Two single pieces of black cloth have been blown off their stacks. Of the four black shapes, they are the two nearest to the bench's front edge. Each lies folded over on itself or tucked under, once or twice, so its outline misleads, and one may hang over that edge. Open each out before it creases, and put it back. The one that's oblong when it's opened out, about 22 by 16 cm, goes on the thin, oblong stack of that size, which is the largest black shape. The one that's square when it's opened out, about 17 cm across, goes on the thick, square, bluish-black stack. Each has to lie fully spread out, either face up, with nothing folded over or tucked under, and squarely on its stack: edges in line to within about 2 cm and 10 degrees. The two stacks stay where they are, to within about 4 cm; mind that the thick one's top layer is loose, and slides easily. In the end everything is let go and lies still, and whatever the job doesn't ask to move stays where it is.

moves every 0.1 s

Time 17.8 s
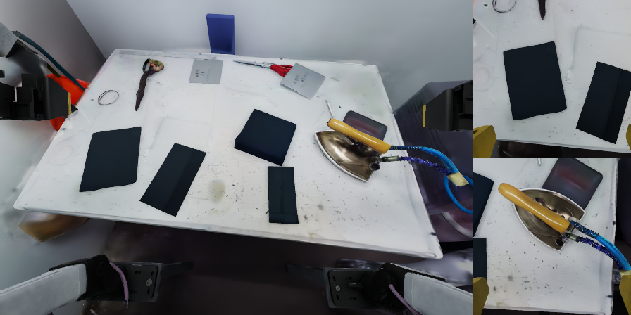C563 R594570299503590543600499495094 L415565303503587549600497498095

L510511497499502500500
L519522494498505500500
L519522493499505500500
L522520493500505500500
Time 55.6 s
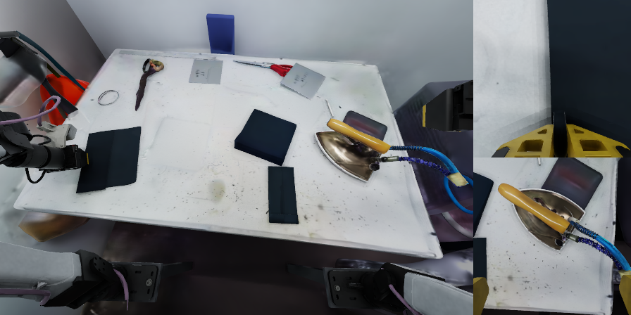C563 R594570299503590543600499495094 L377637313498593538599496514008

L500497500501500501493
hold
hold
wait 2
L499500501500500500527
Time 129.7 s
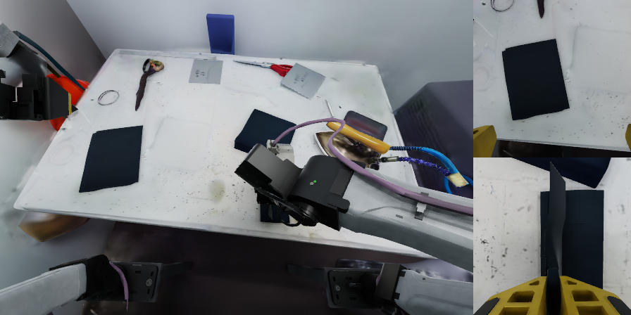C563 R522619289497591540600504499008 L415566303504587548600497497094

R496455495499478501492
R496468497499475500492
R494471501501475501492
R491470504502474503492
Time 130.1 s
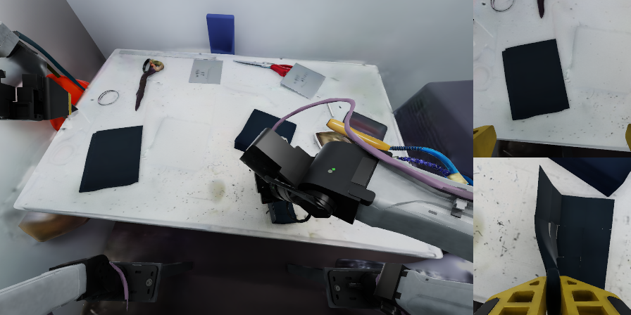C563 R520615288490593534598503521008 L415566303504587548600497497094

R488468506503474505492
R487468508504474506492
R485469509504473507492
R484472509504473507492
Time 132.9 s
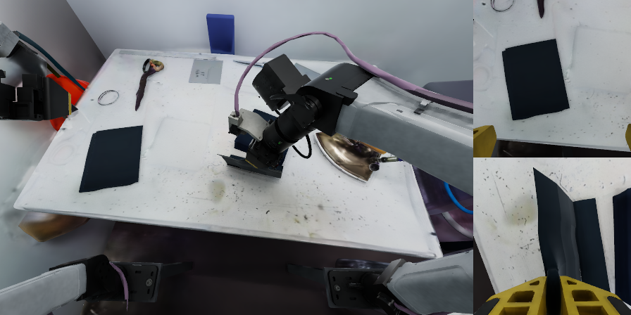C563 R507608300460592504543514589008 L415566303504587548600497497094

R500494499
R499494500
R499495500
R499496501
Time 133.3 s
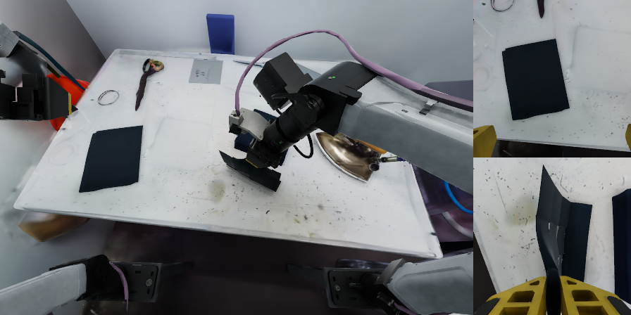C563 R508607300460592505543514589008 L415566303504587548600497497094

hold
hold
hold
hold
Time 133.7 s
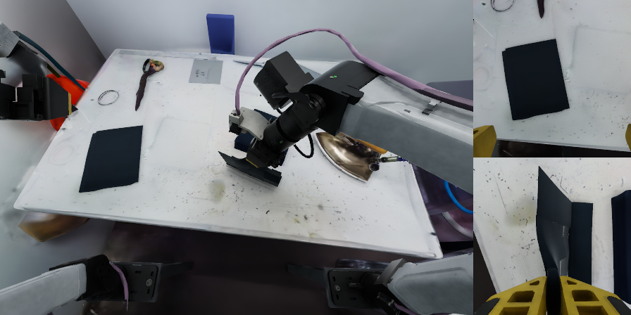C563 R507607300460591505543514589008 L415566303504587548600497497094

hold
hold
hold
R502486504499500501492
R503471508
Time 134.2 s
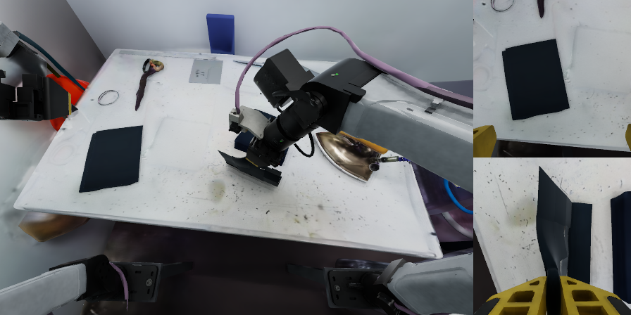C563 R507603301459591506542513590008 L415566303504587548600497497094

R509472520497500502492
R517488528495499500492
R520511523492499496492
R520524522490497494492
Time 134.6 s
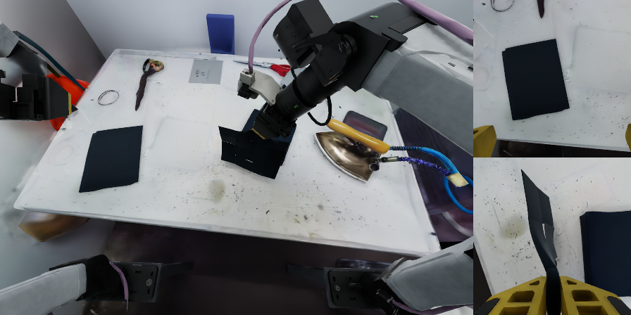C563 R510593311454588510544513589008 L415566303504587548600497497094

R519522524492496495492
R514516523494496498492
R516518524495497498492
R515521520495497498492
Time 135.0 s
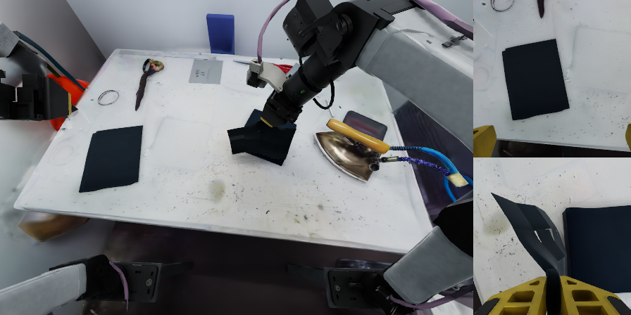C563 R516595321456590508544514589008 L415566303504587548600497497094

R512522519495497498492
R510522515495497498492
R508521512495497498492
R506521509495497498492
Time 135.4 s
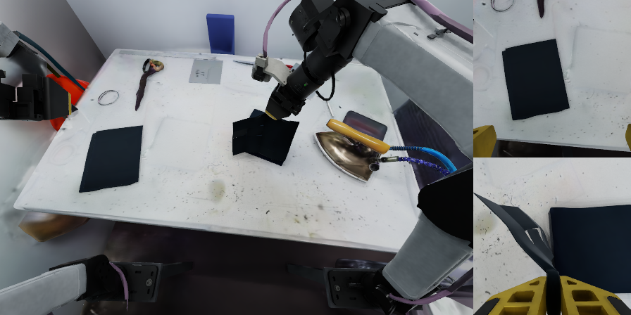C563 R519597326456590508543514589008 L415566303504587548600497497094

R506521507494498498492
R506522506494498498492
R506521506494498499492
R506521506495498499492
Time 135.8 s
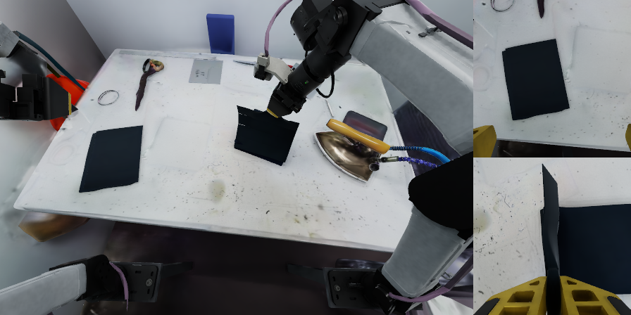C563 R520598330457590507543514589008 L415566303504587548600497497094

R505520506495499499492
R504520505495499499492
R502518503495499499492
R502518501495499499492
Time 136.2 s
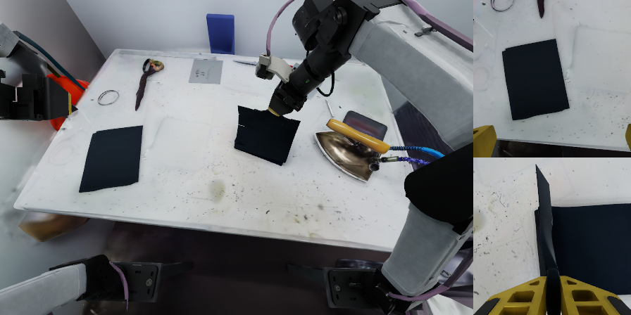C563 R521599331457590507543514589008 L415566303504587548600497497094

R501517500495499499492
R501517500495499499492
R502517500495499499492
R502517499495499499492
R502515499495499498492
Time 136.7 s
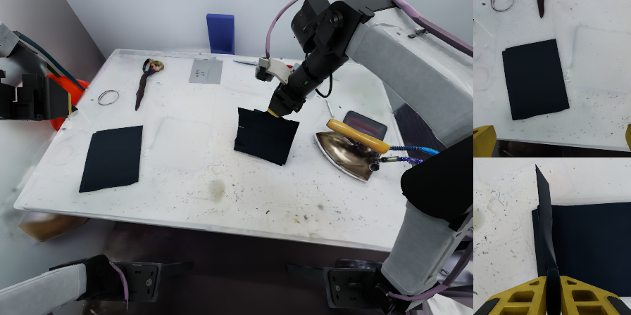C563 R521602332457590505542516589008 L415566303504587548600497497094

R501510498496499499492
R500504498
hold
R500497500
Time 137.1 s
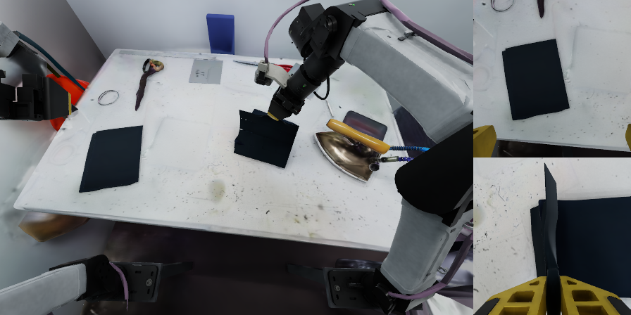C563 R521604331458591502542518589008 L415566303504587548600497497094

R500498500
hold
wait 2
R505508511
R509517523
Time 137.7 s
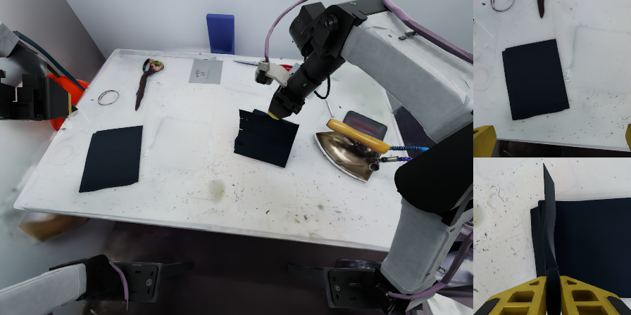C563 R521604331457590502542518589008 L415566303504587548600497497094

R508518522
R510526523
R508528522
R506526524
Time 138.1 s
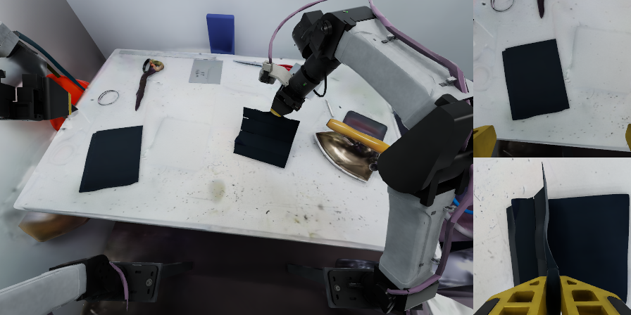C563 R525610339458591502543518589008 L415566303504587548600497497094

R508532525
R509535524
R507531522
R506530522
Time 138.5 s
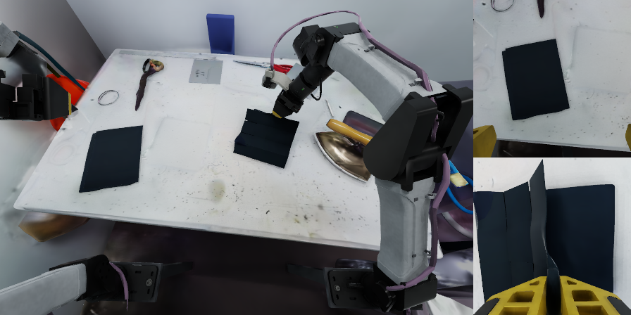C563 R529622347458591500543519588008 L415566303504587548600497497094

R505527521
R504525520
R503519514
R503516512
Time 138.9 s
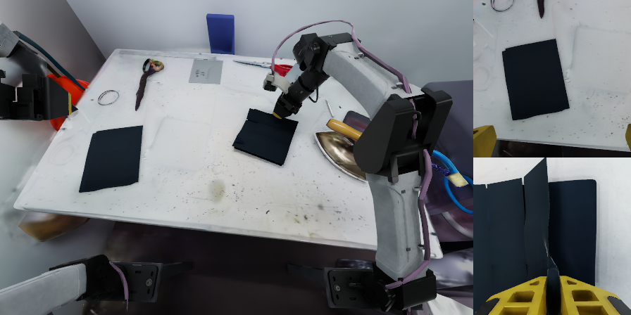C563 R531629352458591501542519589008 L415566303504587548600497497094

R502513510
R502513510
R502515507
R502514505
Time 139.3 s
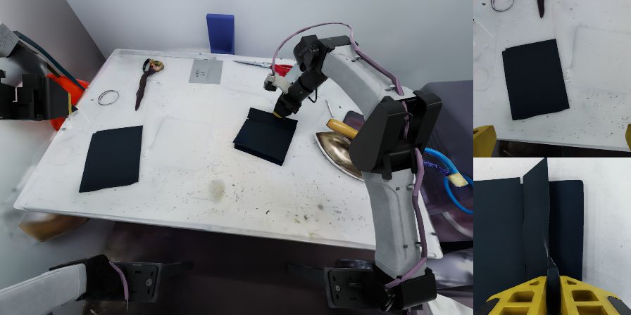C563 R531632355457590502542517589008 L415566303504587548600497497094

R501513504
R501512503
R501513502
R501513502
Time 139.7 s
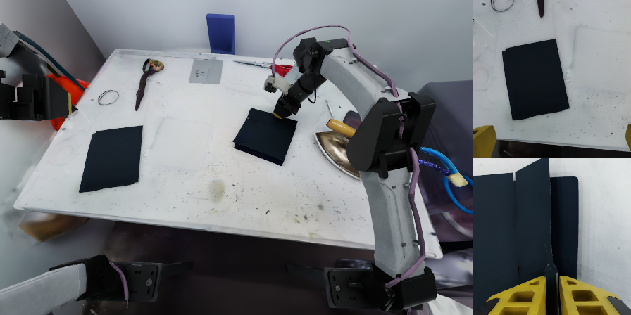C563 R532634356457590502542518589008 L415566303504587548600497497094

R501511502
R500509501
R499507501
R499506501
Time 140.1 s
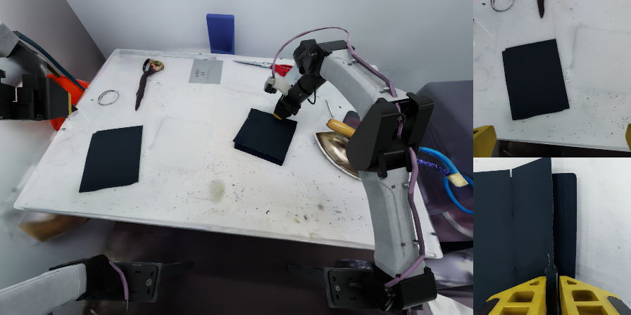C563 R532635356457590502542518589008 L415566303504587548600497497094

R499506501
R499506500
R499506500
R500505500
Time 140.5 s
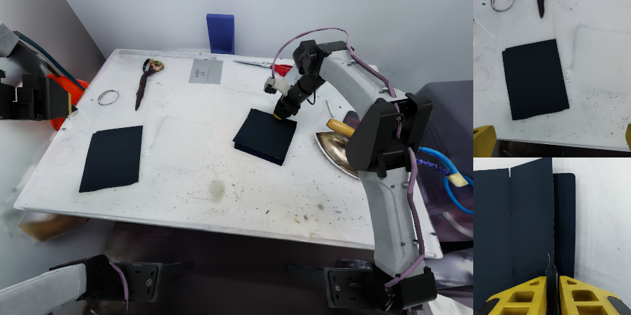C563 R532635357457590502542518589008 L415566303504587548600497497094

R500504499
R500504499
R500503498
R500503498
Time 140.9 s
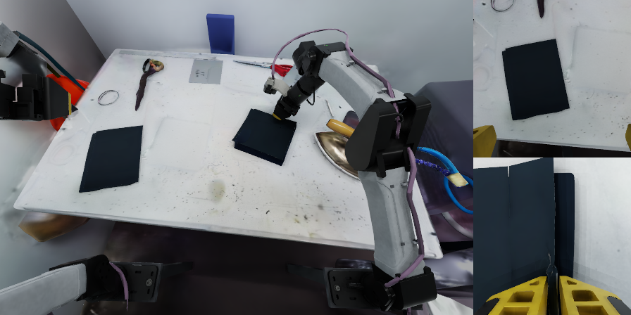C563 R532636357457590502542518589008 L415566303504587548600497497094

R500501498
hold
hold
hold
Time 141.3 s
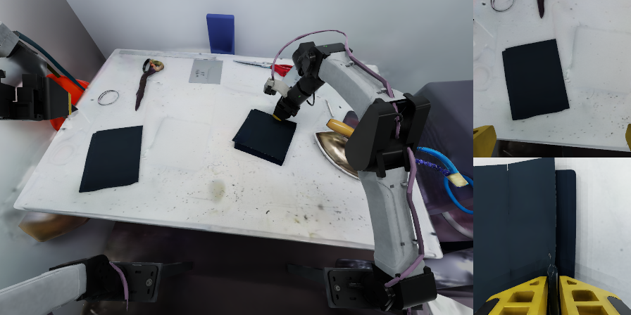C563 R532637356457590501542518589008 L415566303504587548600497497094

hold
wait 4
R500498500501500500522
R500498500501500500522
R500497501501500500517
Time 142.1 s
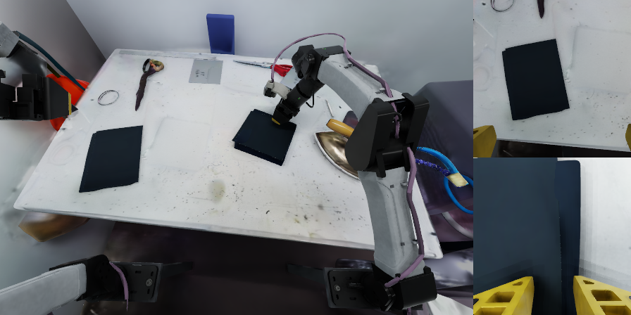C563 R532639355458591500542520589028 L415566303504587548600497497094

R499492503
R499492504
R499492504
R499478504
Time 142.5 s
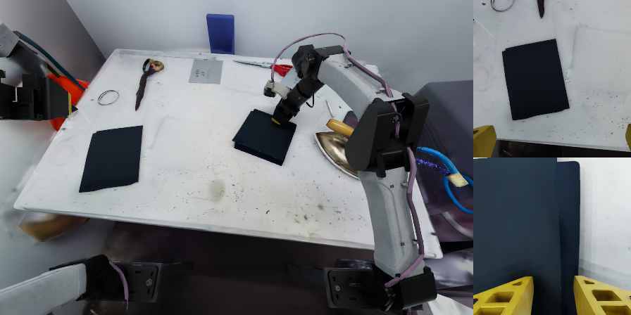C563 R532637356458591501542519589029 L415566303504587548600497497094

R499465503
R504456496501503500506
R510464485497505499506
R521475469492510498516
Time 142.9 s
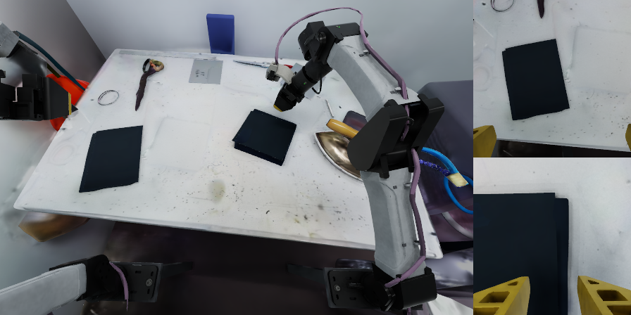C563 R532624358456589508542513590034 L415566303504587548600497497094

R528467467495515498513
R536455468501520498520
R539450476507524498513
R542453475507526497516
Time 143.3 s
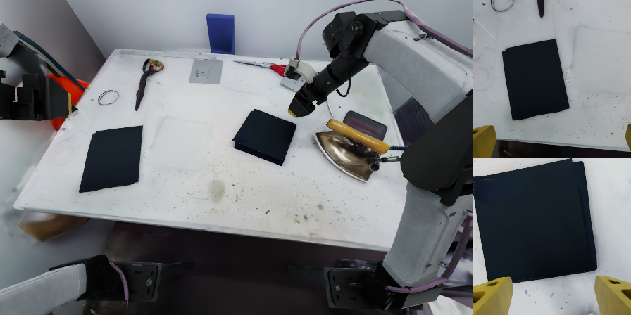C563 R542610343458590510557517581061 L415566303504587548600497497094

R544459474506527496510
R545463471504528495513
R546464468503529495508
R548465466502530495511
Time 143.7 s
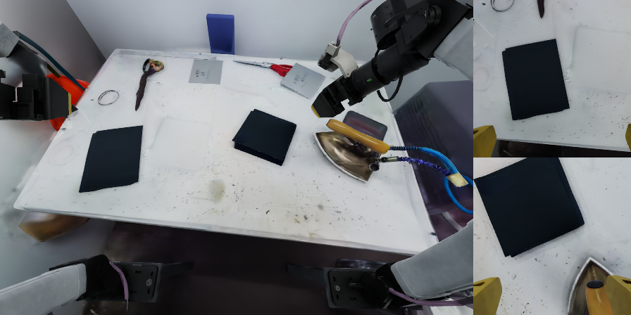C563 R555595332464590526575511565076 L415566303504587548600497497094

R549465464502531495507
R550469461500531495510
R550473458498531495506
R545480460497528495507
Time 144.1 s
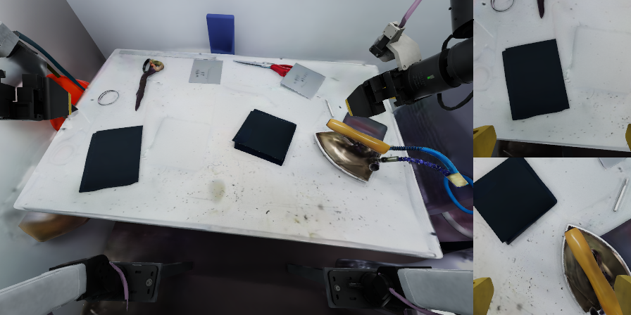C563 R570581321476589540590506542088 L415566303504587548600497497094

R541486464496526495500
R537491467495523495500
R536493469495523496500
R534494470496521496500
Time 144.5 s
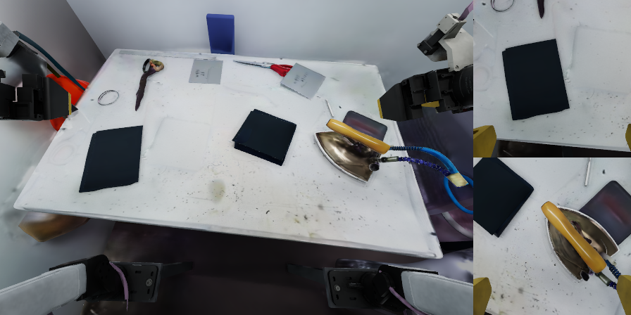C563 R581574311486589543597504522090 L415566303504587548600497497094

R530494473497519496500
R526495477497516496500
R519500485496512497500
R517502488496511497500
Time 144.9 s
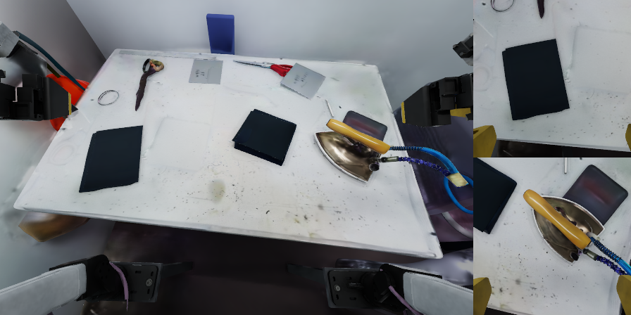C563 R587572305493590543599503510090 L415566303504587548600497497094

R516500490498510497500
R516498490499510497500
R516496490500509497500
R514497491499509497500
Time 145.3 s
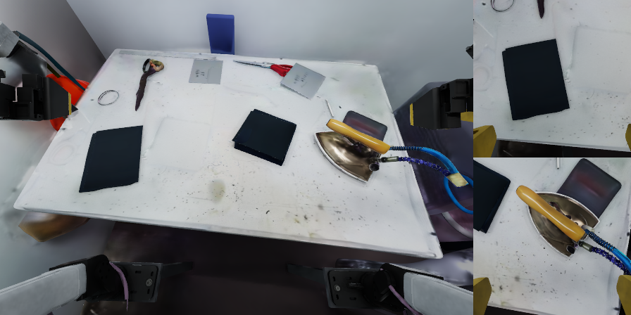C563 R589571302496590543600503505090 L415566303504587548600497497094

R514498493499508497500
R513498493499508497500
R514496493500508497500
R512496495500507497500
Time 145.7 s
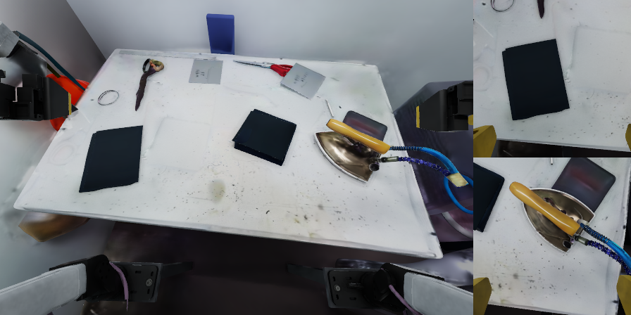C563 R591571300497591542600502501090 L415566303504587548600497497094

R510496497500506497500
R508497499500505497500
R508498500500504497500
R508499500500504497500
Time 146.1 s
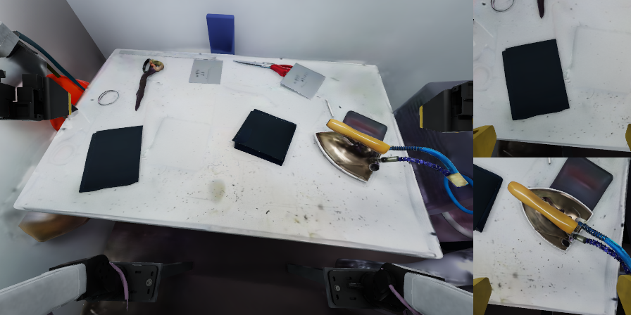C563 R592570300498591542600502500090 L415566303504587548600497497094

R508499500500504497500
R507499500501504498500
R505499501501503499500
R503499501
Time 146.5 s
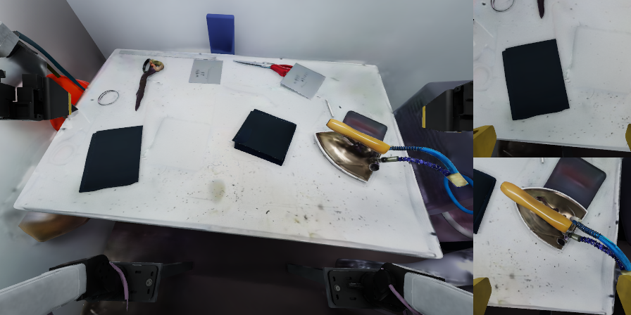C563 R594570299501591542600500496090 L415566303504587548600497497094

hold
hold
hold
hold
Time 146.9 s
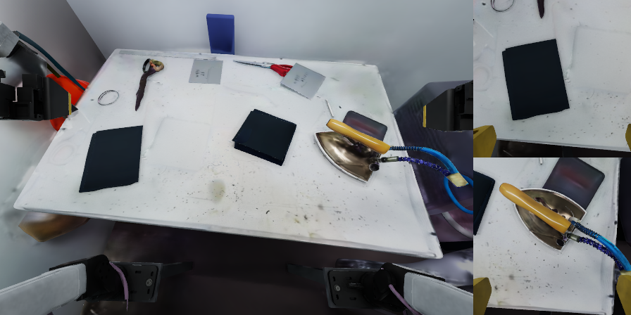C563 R594570299502591542600500496090 L415566303504587548600497497094

hold
hold
hold
hold
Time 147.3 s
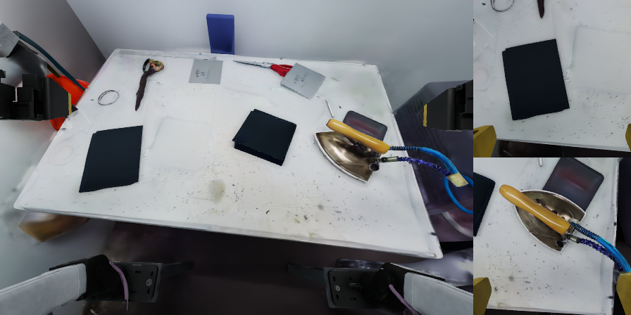C563 R594570300502590543600500496090 L415566303504587548600497497094

hold
hold
hold
hold
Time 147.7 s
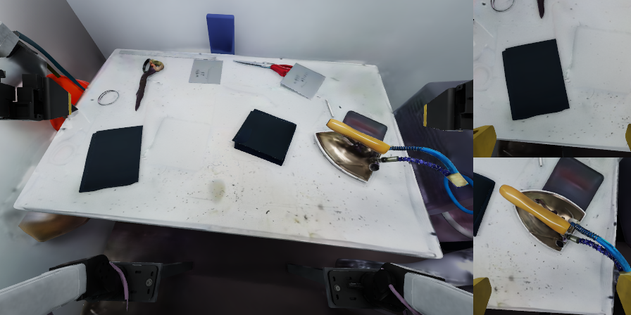C563 R594570300502590543600500496090 L415566303504587548600497497094

hold
hold
hold
hold
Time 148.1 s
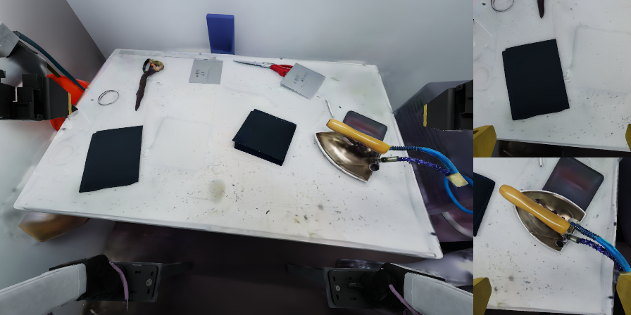C563 R594570300502590543600500496090 L415566303504587548600497497094

hold
hold
